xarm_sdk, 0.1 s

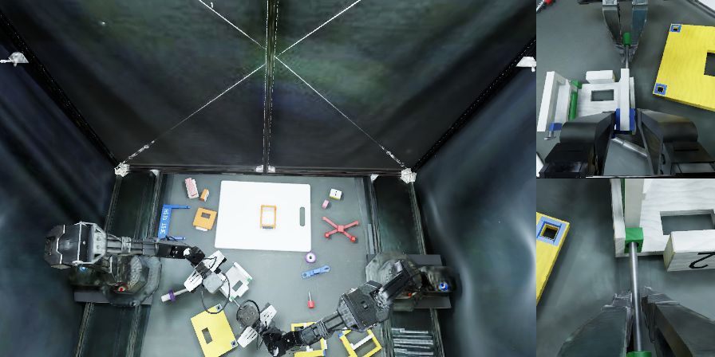R -102 74 24, 57 59 -57, 71 -70 -1, 5. L -29 149 63, -37 -45 -81, -72 69 -5, 20. Camera -177 10 1254, 42 -2 -91, 2 -100 3
right.set_servo_cartesian([-101.6, 73.9, 23.6, -178.8, -55.1, 44.6])
right.set_gripper_position(63)
left.set_servo_cartesian([-29.1, 149.1, 63.3, -176.4, -35.3, -136.0])
left.set_gripper_position(269)

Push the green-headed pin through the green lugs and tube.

right.set_servo_cartesian([-106.2, 77.8, 29.0, -177.9, -55.1, 44.2])
right.set_gripper_position(433)
left.set_servo_cartesian([-33.2, 152.4, 60.7, -176.8, -35.3, -135.6])
left.set_gripper_position(0)
